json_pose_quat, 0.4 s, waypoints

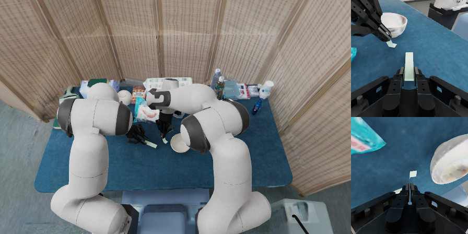R 434 32 68, -53 13 -84, -59 -77 26, 2. L 411 139 36, -32 -76 -57, -93 38 1, 18. Camera -89 -47 1122, 52 1 -85, 3 -100 1
{"right": {"position": [0.434, 0.032, 0.068], "rotation": [0.036, 0.896, -0.339, -0.284], "gripper": 0.002}, "left": {"position": [0.411, 0.139, 0.036], "rotation": [0.386, 0.495, -0.735, 0.256], "gripper": 0.018}}

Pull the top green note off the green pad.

{"right": {"position": [0.437, 0.032, 0.058], "rotation": [0.035, 0.896, -0.340, -0.283], "gripper": 0.000}, "left": {"position": [0.414, 0.137, 0.028], "rotation": [0.385, 0.495, -0.735, 0.258], "gripper": 0.000}}
